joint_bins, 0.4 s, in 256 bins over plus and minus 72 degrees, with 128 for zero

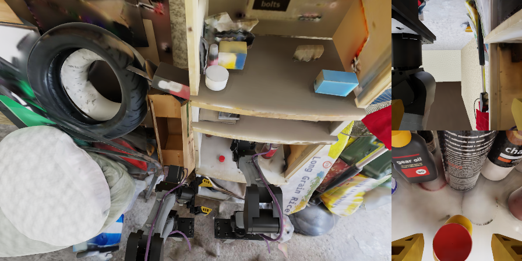R joints 1 80 45 -14 15 16, 363 -187 609, 63 -25 -73, -36 -93 1, 55. L joints -7 52 18 -43 66 -105, 107 -17 607, -2 -92 -40, 100 -3 1, 92. Camera -120 21 1482, 54 3 -84, 3 -100 -1

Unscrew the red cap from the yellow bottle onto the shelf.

128 128 128 128 128 128 153 128 128 128 128 128 128 255
